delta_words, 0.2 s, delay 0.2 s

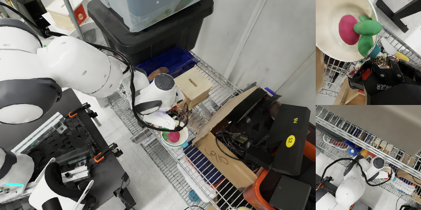R 25 843 436, 1 99 13, -95 -3 30, 48. Camera 855, 0 86 51, 100 0 0

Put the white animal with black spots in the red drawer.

R left 6 up 16 away 2 tipaway 0 close 40
